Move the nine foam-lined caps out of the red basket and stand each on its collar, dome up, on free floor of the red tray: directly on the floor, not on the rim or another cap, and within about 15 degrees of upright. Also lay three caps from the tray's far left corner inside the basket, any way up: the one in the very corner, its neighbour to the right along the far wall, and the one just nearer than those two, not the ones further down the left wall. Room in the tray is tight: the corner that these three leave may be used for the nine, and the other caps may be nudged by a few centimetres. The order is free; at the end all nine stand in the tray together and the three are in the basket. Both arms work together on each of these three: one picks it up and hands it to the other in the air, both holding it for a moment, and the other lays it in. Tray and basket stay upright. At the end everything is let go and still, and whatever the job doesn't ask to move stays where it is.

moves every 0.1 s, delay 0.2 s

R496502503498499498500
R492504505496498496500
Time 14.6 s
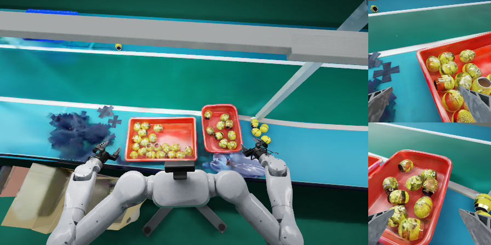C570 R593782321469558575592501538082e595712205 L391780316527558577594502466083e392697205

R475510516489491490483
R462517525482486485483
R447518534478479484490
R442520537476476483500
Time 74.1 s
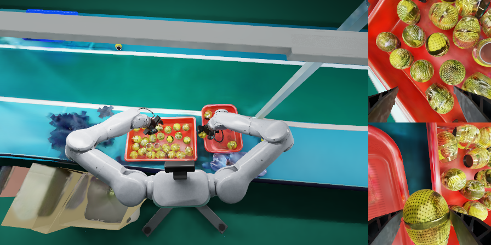C570 R533800336471596495405472510055e595688300 L452797348534594508423533446068e390690294

R537508498498503489490 L451513513506537526500e512497512
R520504500499501494490 L452513512504538526500e512500513
R509501500 L455513512501537524500
R504501500 L456513510497536524500
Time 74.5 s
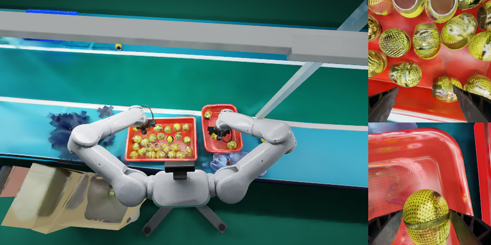C570 R549804335488599493402489515055e596687299 L433802352502600508400502502068e395688299

R502501500 L463511510496529520500
R502501500 L471509507496522516500
R502500500 L482506505498513509500
R502500500 L490504503499505504500
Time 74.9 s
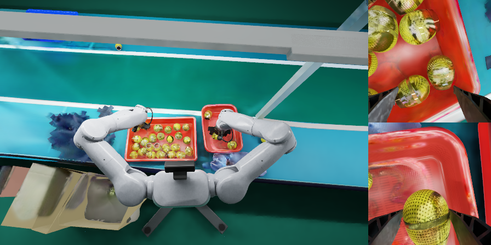C570 R549804335488599493402489515055e596687299 L419806355477597507414476545068e401688304

R502501500 L494502503e510494506
L496501503e509493505
L496498504
L497499504
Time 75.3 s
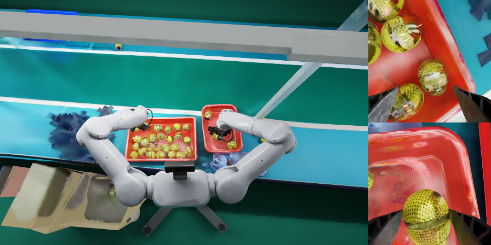C570 R550804335489599493402490515055e596687299 L417807355474596506417475550068e403687306

L497500504
L498500503
hold
hold
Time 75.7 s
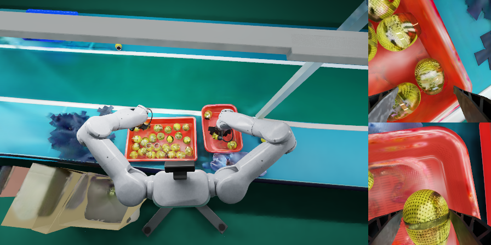C570 R550804335489599493402490515055e596687299 L416807356474596508417474549068e404687307

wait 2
R500505500 L499504499503502502494
R500510500 L497509499505504504494
R500520500 L495520494505505505500
R500528500 L492527495507506506500
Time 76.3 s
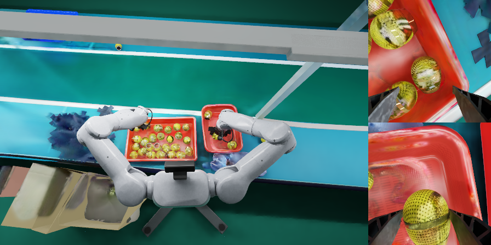C570 R550806335489599493402490515055e596689300 L415808356471595513419469550063e404688307

R500532499 L491531495504504504500
R499532498 L492531497
R499525499 L492522502
R499519498 L494516502
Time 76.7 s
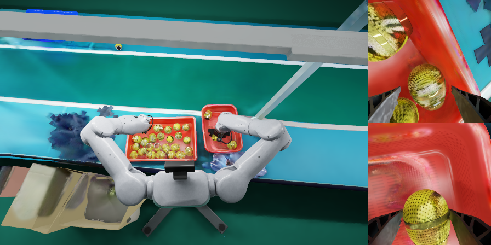C570 R550817335488599493402490515055e593694304 L412819356467592521424461552063e405693309

R499510500500500500514 L497509502500501501463
R499505500500500500511 L498505500500501501463
R499502501500500500509 L500503498500500500470
R498500501 L500502498500500499471
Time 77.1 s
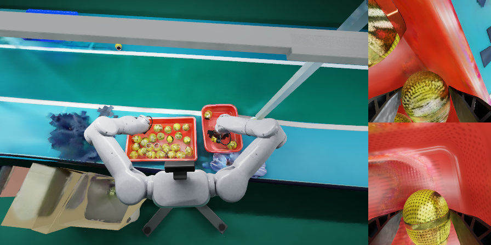C570 R551822334489599492402490515064e592697306 L410823357466592521424460552055e406697311

R498492501 L501492498500500499471
R498484501 L501481499
R497469502502500503500 L510464500501494495490
R496457502504499505500 L517453500503490490490
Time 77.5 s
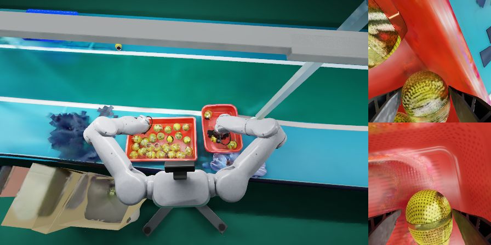C570 R550820335489599492402490515065e593695304 L411820357467592521424461553055e404694309

R485450506507499509500 L536448501505481481490
R474448509508499511500 L550448499505473474490
R462448511510498513500 L560453501503468470490
R453447513511497514500e513496479 L562459500500466469490
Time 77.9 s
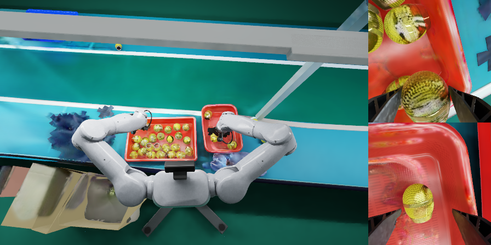C570 R545802335479598498403479512065e599689296 L424802355485597517406481527055e398686301

R449451513511497514500e508499487 L562475499497466470490
R448455513511497514500 L562489498494466470490
R449470512511497514505 L561499495488467470490
R449483511511497513505 L561500496485467470490
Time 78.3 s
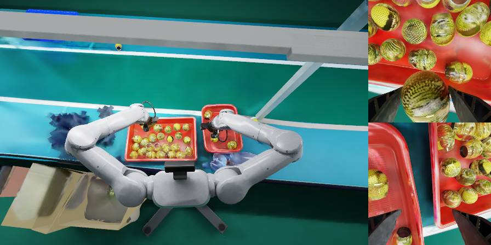C570 R526783341460591511409460504065e602687291 L450791354522596515406525476055e393685296

R450496508510497512500 L560500497482468471490
R449500507509497512500 L560501495480471472490
R456502504507497510500 L550502497481477477490
R462502504507497508500 L542502496483482481490e504526509
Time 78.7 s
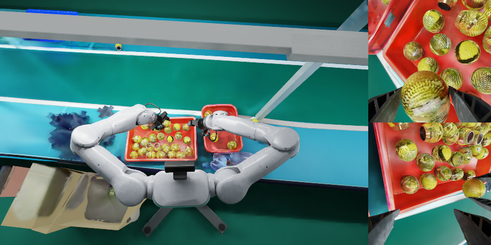C570 R505778346443579524418443493069e599688295 L476790352556582510446546429055e394693299

R475502502504498505500 L525501499489489489490e502519504
R486502499 L513501498494495494490
R494500501 L505499500498498498490
R498499501 L502500500
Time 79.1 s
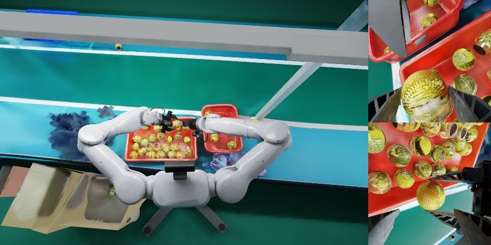C570 R495779347437573527423438488069e595690301 L487790351569572508468540414055e395700302

hold
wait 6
R495505502
R490511503
R484520504
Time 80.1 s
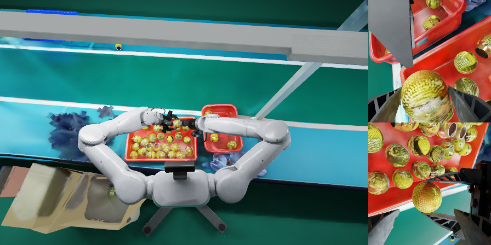C570 R494779348437572528423437488069e593691304 L488790351569572508468540414055e395701302

R480524506
R481523505
R484519503
R491512501500500500460
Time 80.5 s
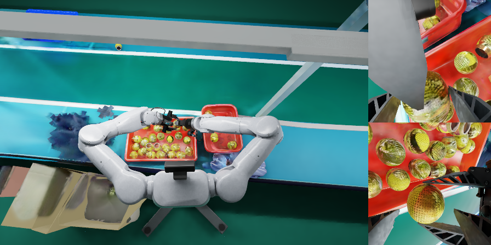C570 R487787351437572528423437488069e588694309 L488790351569572508468540414055e395701302

R496506500500500500460
R498501499500500500469
R498500499500499500471
R498500499500499501471
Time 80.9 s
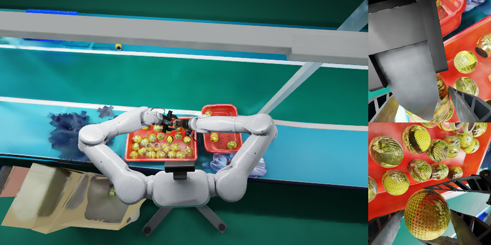C570 R485790352437572528423438488054e584696312 L487790352569572508468539414055e395701302

R498500499500499501471
hold
hold
hold
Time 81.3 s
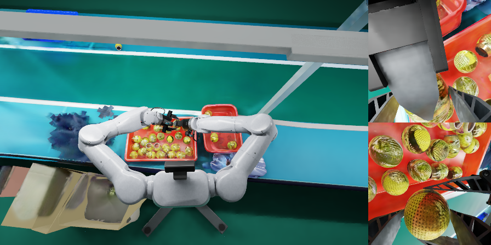C570 R485790352437572528423437488054e584696312 L487791352568573508468539414055e395701302

hold
R500500499 L500499500500500499514
L499498500500500499513
R506501497 L488497503500500500510
R513503497 L475497507
R527504499498501495490 L456502512505504508500
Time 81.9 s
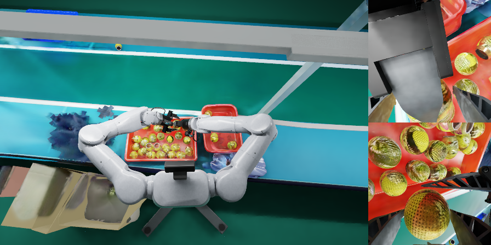C570 R485790351436572527424437487054e585696311 L487789351570571507468540414067e394700301

R538504501497501492490 L443507513509508515500
R554504507495501485490 L436515513513516525500
R566506509492501479490 L432522512515523533500
R570506515492502477490 L434523510513527535511
